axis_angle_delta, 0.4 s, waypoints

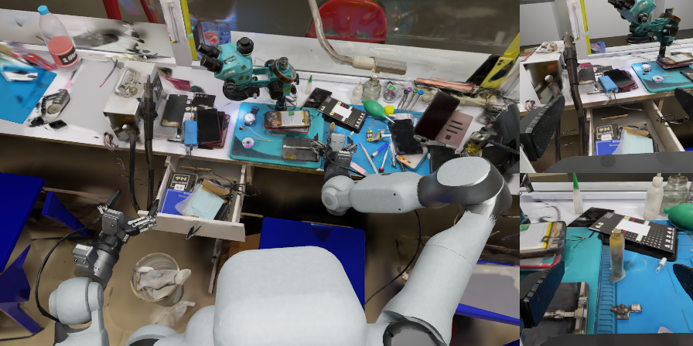R 681 -248 77, 90 -15 -42, -17 -99 0, 100. L 417 319 233, 93 -29 -24, -29 -96 1, 100. Camera -38 30 1127, 49 -2 -87, -5 -100 0

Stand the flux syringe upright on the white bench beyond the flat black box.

right position: 4.1 -0.7 -2.0; rotation: 0.12 0.66 -0.74 1.0; gripper: 3.9
